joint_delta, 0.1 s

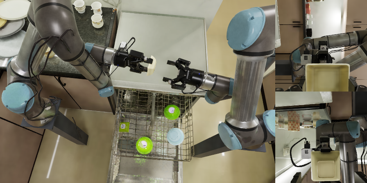R joints 109 -51 150 -279 -29 0, 202 -75 223, 18 98 0, -98 18 0, 87. L joints 23 -50 128 -258 -123 -270, 213 -9 227, -18 -98 0, 0 0 100, 71. Camera -240 19 940, 41 2 -91, 10 -99 2

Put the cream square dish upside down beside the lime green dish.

R519495489517481499501 L500500500501500500459
